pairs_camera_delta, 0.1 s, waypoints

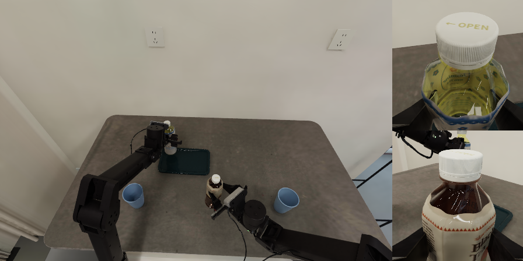R 74 220 710, -62 -44 65, 78 -45 43, 51. L -133 20 896, 19 -29 94, 98 17 -15, 53. Camera 840, 0 -68 -73

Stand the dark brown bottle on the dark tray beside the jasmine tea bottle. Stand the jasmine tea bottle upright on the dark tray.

R: position x=+0 y=+1 z=-1 rotation rx=+0.0 ry=-0.5 rz=+0.0 grip=-39 | L: position x=+49 y=+13 z=-10 rotation rx=+0.5 ry=-1.2 rz=-2.0 grip=-41
